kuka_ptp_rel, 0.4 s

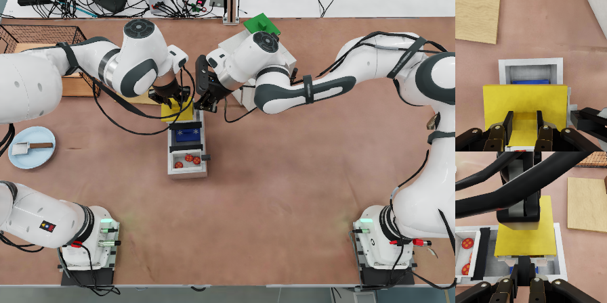R joints -7 65 76 -100 -62 141 -9, 392 124 204, -4 57 -82, 100 7 0, 17. L joints -23 -4 -16 -136 -4 134 -39, 391 209 209, 2 -6 -100, 5 -100 6, 32. Camera -90 27 1044, 34 0 -94, 0 -100 0

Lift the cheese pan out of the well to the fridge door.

R: PTP_REL {A1 0.12, A2 0.00, A3 -0.11, A4 0.07, A5 0.00, A6 0.16, A7 0.12}
R: GRIP(0.2)
L: PTP_REL {A1 -0.67, A2 0.06, A3 0.60, A4 -0.02, A5 0.09, A6 0.10, A7 -0.10}
L: GRIP(0.3)
